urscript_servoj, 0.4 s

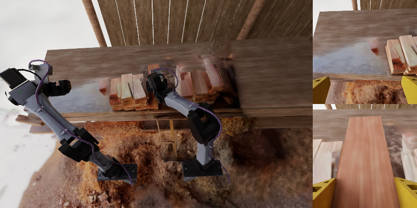R joints 33 108 78 -7 23 16, 474 3 176, 83 8 -55, 9 -100 1, 69. L joints 48 98 117 -70 34 35, 339 463 361, 76 0 -64, 0 -100 0, 93. Camera -129 11 959, 50 -1 -87, -4 -100 -1
servoj([0.5770, 1.8787, 1.3623, -0.1242, 0.3994, 0.2776]) # right
rq_move(66) # right
servoj([0.8347, 1.7052, 2.0356, -1.2214, 0.5959, 0.6104]) # left
rq_move(0) # left

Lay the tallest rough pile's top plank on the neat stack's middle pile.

servoj([0.8040, 2.1998, 1.8794, -0.3990, 0.6158, 0.4655]) # right
rq_move(105) # right
